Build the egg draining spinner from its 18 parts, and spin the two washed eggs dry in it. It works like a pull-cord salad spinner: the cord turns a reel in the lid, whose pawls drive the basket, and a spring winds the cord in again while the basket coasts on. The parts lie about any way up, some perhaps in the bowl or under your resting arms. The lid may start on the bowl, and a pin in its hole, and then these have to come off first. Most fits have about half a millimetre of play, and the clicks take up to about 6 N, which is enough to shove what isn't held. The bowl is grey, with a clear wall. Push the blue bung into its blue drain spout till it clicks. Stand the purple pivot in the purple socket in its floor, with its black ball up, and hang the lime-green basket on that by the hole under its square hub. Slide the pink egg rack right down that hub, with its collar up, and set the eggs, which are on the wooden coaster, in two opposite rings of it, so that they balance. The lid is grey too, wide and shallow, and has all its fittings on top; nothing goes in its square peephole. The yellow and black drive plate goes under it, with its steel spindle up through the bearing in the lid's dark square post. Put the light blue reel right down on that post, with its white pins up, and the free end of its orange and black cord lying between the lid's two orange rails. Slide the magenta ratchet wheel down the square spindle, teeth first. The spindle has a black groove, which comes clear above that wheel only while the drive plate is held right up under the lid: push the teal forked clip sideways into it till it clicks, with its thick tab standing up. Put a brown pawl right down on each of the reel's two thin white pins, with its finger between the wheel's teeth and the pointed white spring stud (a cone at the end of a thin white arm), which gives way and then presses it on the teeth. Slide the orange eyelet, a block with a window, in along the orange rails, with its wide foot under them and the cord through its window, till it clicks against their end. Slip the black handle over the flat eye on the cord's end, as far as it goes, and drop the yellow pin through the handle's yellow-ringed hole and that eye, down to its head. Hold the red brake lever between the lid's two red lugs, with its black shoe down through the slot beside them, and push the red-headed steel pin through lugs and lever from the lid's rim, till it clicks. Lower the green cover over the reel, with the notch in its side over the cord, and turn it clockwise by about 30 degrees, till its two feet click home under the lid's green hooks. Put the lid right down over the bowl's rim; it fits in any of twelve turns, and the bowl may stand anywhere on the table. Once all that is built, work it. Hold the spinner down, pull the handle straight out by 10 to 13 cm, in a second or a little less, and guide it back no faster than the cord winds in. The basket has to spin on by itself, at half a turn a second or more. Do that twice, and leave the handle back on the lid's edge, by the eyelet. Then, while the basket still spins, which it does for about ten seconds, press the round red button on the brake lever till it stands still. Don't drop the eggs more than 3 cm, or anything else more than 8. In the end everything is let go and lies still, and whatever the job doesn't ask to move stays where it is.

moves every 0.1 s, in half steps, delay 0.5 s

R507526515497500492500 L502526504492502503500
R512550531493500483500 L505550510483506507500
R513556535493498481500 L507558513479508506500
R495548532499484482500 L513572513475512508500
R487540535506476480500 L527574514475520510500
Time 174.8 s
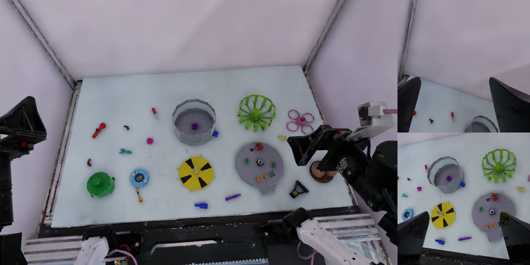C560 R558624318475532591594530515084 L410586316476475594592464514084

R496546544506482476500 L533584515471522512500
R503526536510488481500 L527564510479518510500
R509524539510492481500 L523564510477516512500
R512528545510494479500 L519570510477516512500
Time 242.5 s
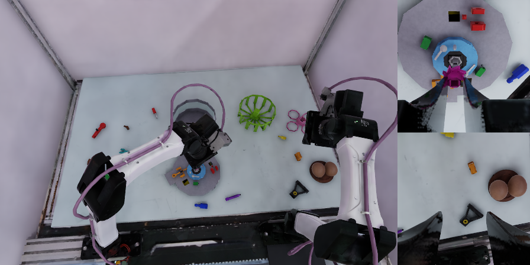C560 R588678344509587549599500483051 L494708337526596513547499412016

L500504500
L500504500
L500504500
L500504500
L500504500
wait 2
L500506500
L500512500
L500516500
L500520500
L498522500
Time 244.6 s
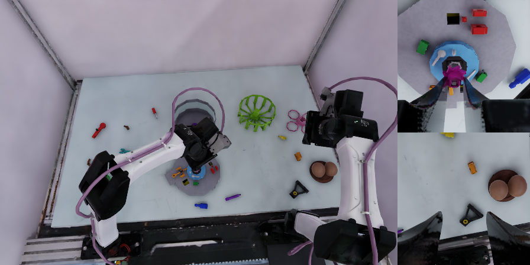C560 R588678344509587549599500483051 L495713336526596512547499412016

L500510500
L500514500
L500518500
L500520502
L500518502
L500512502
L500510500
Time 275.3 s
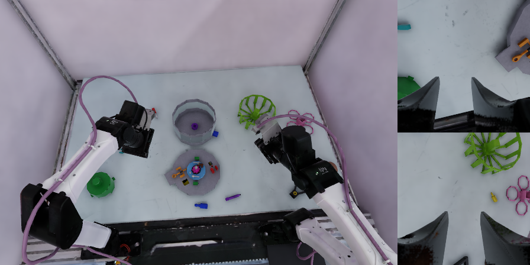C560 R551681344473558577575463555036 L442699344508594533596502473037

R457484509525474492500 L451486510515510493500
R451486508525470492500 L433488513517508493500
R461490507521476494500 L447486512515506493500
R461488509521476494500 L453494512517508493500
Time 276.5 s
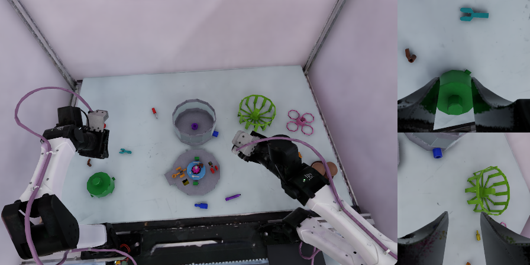C560 R537680346453546576546440565036 L405700345507591540598501481036

R445478510540478501500 L444546528518508497500
R437478509546474500500 L452540528518510497500
R433474509550472500500 L458536529518510497500
R425474508556470501500 L476518528516510497500
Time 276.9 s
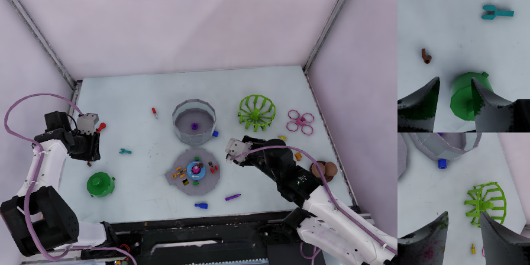C560 R531682345446541574536433564036 L396706345508591542598500482036

R421470504558468501500 L492506525514510497500
R419462504560466503500 L506494523514510497500
R420454502562464505500 L510490521512508497500
R420450498564464507500 L511492517512508495500
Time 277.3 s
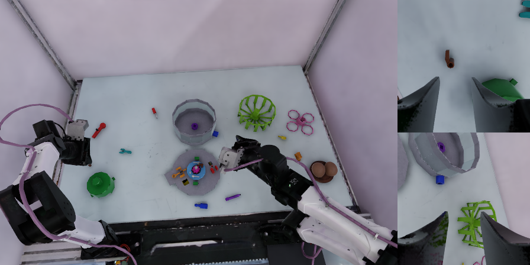C560 R524683346438532572527423558036 L385715345507590543599500484036

R420450494564462507500 L511492515510508495500
R419448489564462507500 L511492513508506495500
R421446488564460507500 L507494509506504496500
R423444486564462507500 L504494506
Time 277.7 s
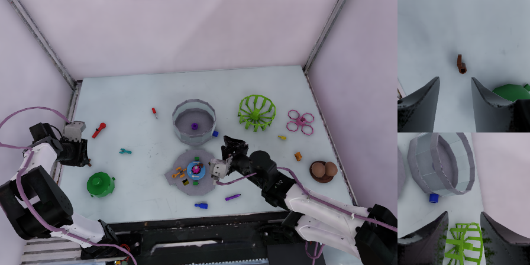C560 R514687348430522568515412545036 L382717346507589545599501483036

R425442488566462507500 L502496502
R423436490565462509500
R422430492565462511500
R443432491553472512500
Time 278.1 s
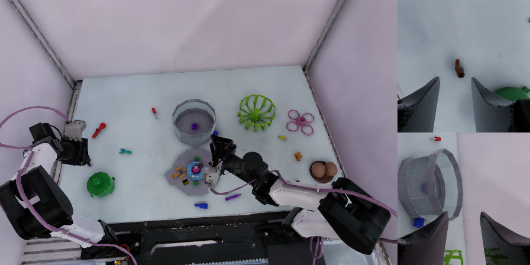C560 R504688349420511559506404527036 L383717348510587548598499480036

R453438490549476510500
R459448489543478510500
R460458495540480507500
R464468495534482505500
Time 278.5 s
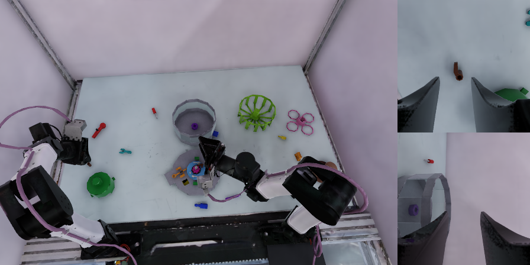C560 R493689349411503545500400507036 L383717348511586549598499479036

R478470496526488504500
R482468497524490506500
R482472499522492506500
R480478502522490504500
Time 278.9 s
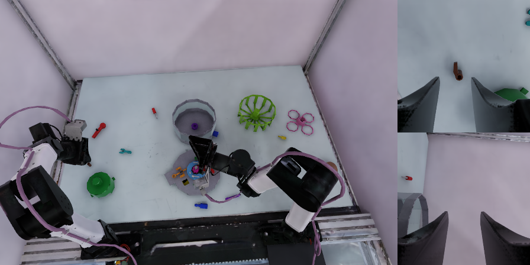C560 R486685348406494533502401488036 L383717348512586549598499479036

R478482502520490504500
R482480503520492504500
R488480501516494505500
R492482501512496505500
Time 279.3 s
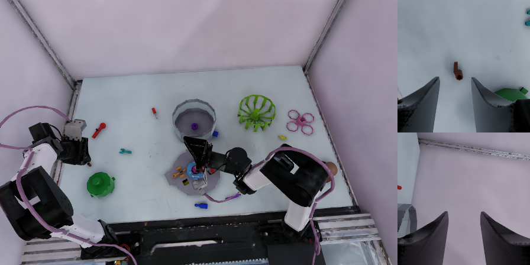C560 R482684347404492525503402479036 L383716348511586550598499479036

R496482502510498505500
R498482504508500505500
R498482506508500505500
R498482506508500505500
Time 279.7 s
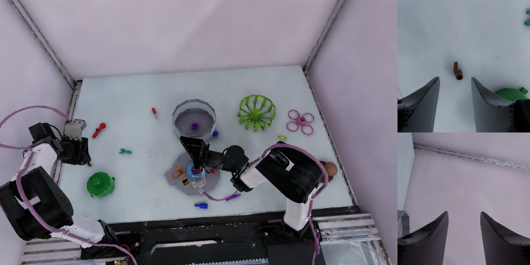C560 R479684347403491521503404473036 L383716348511586550598499479036

R498484504508500505500
R500490502
hold
hold
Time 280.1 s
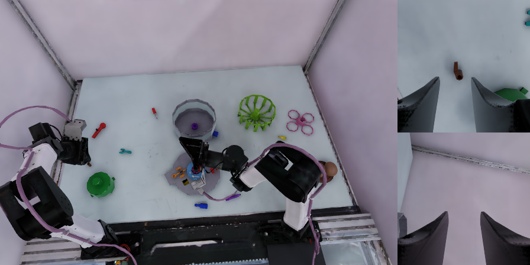C560 R479683347402491519503404472036 L383716348511586550598499479036

hold
L504512506
L505524510500502500500
L507532517
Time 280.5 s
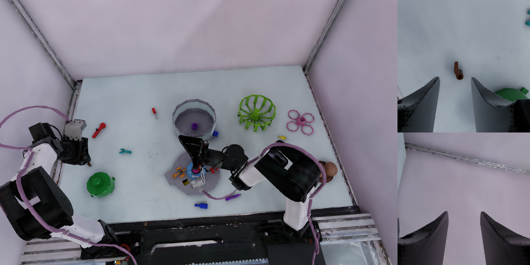C560 R478681347402488519505405469036 L383716348511586549598499480036

L506538521500504500500
L506534521
L505534518
L505530516
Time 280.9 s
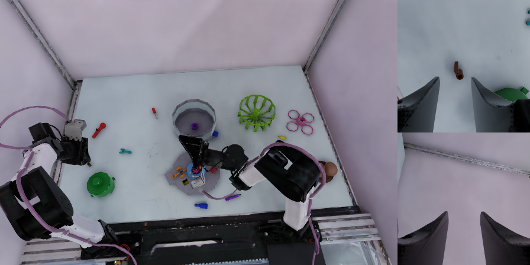C560 R478681347402488519506405468036 L383717348511586549598499480036

L505528516
L505528514
L505528514
L505528514
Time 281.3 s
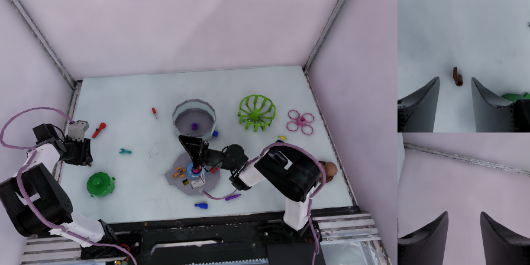C560 R478681347402488519506405468036 L384720349511586549598500479036

L505530512
L507524511
L505520510
L505514510
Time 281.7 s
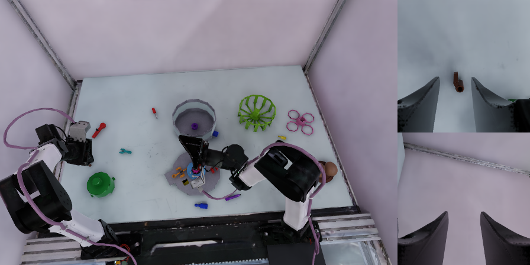C560 R478681347402488519506405468036 L384722350511586549598500478036

L505514508
L505514508
L505514508
L505514506
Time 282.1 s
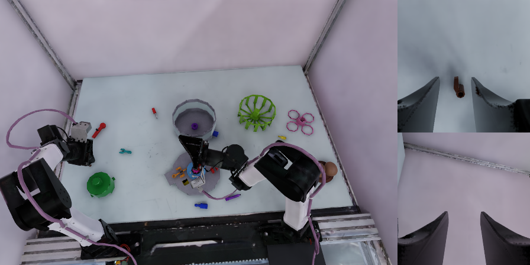C560 R478681347402488519506405468036 L384724351511586549598500478036

L502506504
L500500504
hold
L498498502500502502464
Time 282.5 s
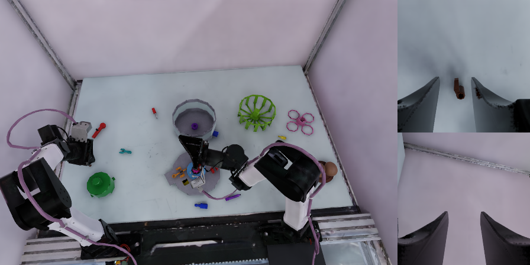C560 R478681347402488519506405468036 L384725351511586549598500478036

L500498502500502502464
L500498502500502502476
hold
hold
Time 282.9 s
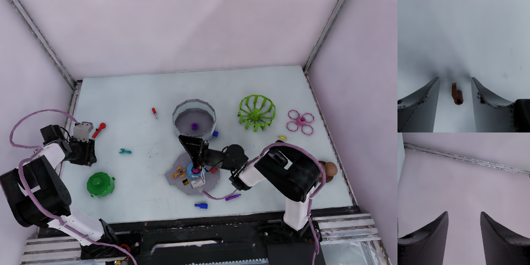C560 R478681347402488519506405468036 L384726352512586549598499478036

hold
hold
hold
hold
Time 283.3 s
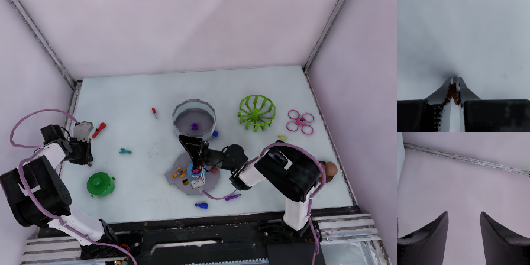C560 R478681347402488519506405468036 L384726352511587549598500478005

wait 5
R486500501 L500488498
R474498500 L500478498
R464496503 L518462499497502492496
R459492507 L534448499493502483496
R456492502 L562442501488502471496
R456494500 L586442499485502461496
R466496501 L585456493485500461496
R478496500 L595462486482500454496
R486498499 L600466482478498450496
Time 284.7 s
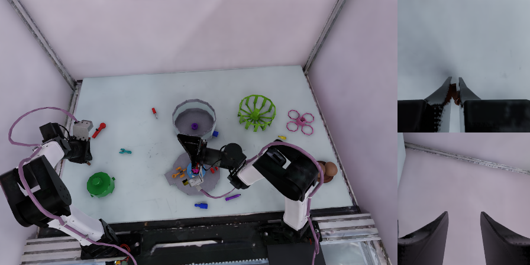C560 R476681349403488519505405468036 L384724353512587548597499477005

R490496495 L587470485480498454496
R488494495 L593470489478498452496
R488494495 L599470486476498448496
R490494495 L589472487478498454496
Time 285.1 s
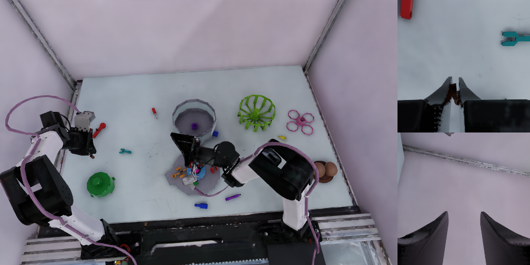C560 R472681349402488519506405469036 L392716356522587544596489474005

R494496498 L595466488478498450496
L597460488476498448496
L585464489478498452496
L591460491476498450496
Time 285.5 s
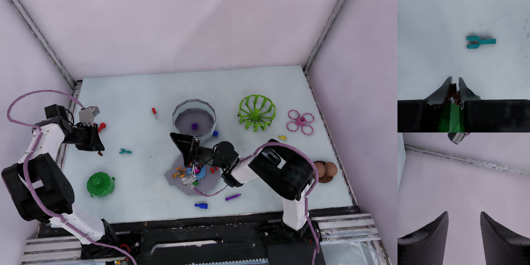C560 R471681349403489519505405469036 L402711356536585538593472474005

L597456490474498448496
L585460489478498454496
L591456489476498452496
L593452489474498448496
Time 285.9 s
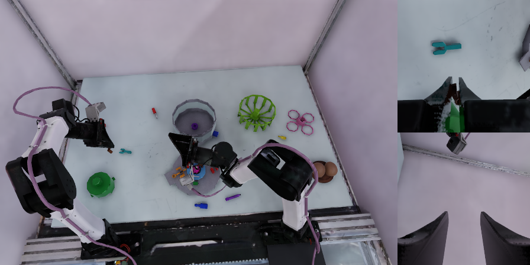C560 R470680349403488519505405468036 L413706357551580531586455476005

L581454492476498452496
L587450495476498450496
L591446493474498448496
L579450494476498454496
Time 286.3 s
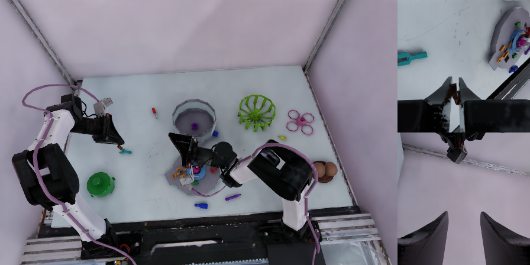C560 R470680349403488520505405468036 L424702358564573525577440479005

L585446497476498450496
L587444497474498448496
L575448496476498452496
L572448500478498454496
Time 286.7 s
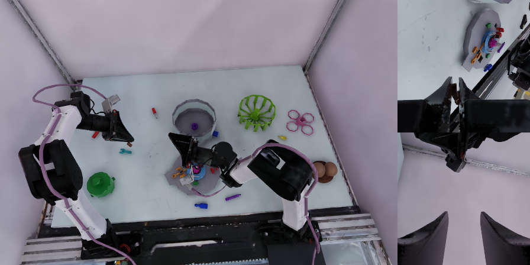C560 R470680349403488520505405468036 L435698359576563519565426484005

L564450505481498458496
L558452507483498461496
L552456506485498463496
L538464503486498469496
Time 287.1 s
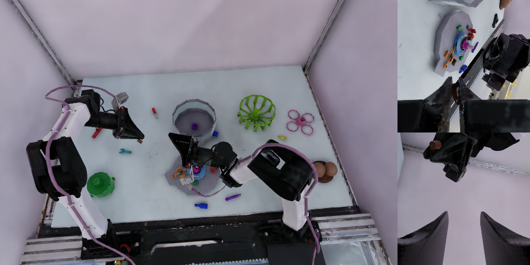C560 R470680349403488520505405468036 L446693359585550513552415490005

L530470502486498471496
L526474498486498475496
L524478496486500475496
L525480494488500477496
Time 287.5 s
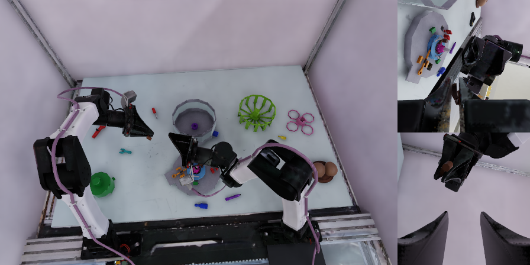C560 R470680349403488520505405468036 L455688359592539510540408495005

L525480494488500477496
L523482494488500477496
L519480493490500479496
L513478493493502481496
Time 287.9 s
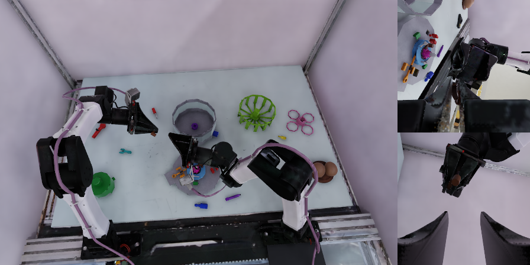C560 R470680349403488520505405468036 L459685361594532510533405498005

L507480491495502486496
L505480488495502486496
L505482488495502488496
L505482488495502488496
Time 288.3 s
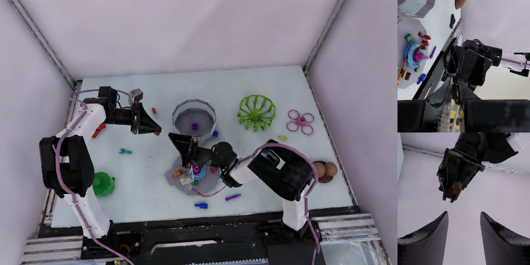C560 R470680349403488520505405468036 L462684361596528509528404501005

L505486490495502490496
L503490492497500492496
L502492494
L500494496
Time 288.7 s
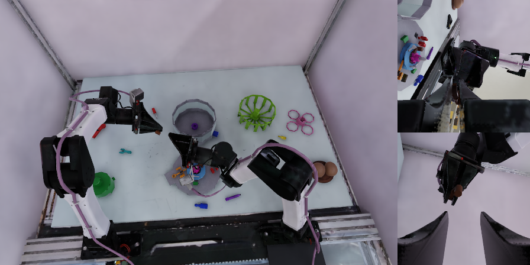C560 R470680349403488520505405468036 L462684362596526509526403502005

L500490500
L500490500
L500492500
L500494500
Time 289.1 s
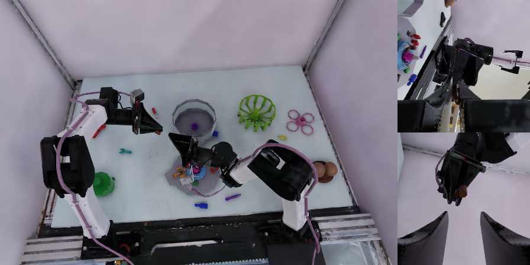C560 R470680349403488520505405468036 L463683361597521508521402505005

hold
L500504500
L500506502
L500506502
